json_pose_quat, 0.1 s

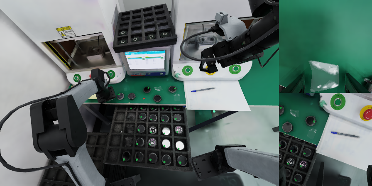R 273 -273 309, 42 2 -91, 2 -100 -1, 98. L 469 185 14, 28 3 -96, 10 -99 0, 47. Camera 59 -1 607, 54 -1 -84, -25 -96 -15
{"right": {"position": [0.273, -0.273, 0.309], "rotation": [0.007, -0.976, -0.006, -0.218], "gripper": 0.098}, "left": {"position": [0.469, 0.185, 0.014], "rotation": [0.008, -0.989, -0.051, -0.142], "gripper": 0.047}}

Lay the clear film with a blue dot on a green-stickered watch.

{"left": {"position": [0.465, 0.185, 0.008], "rotation": [0.009, -0.989, -0.052, -0.138], "gripper": 0.044}}
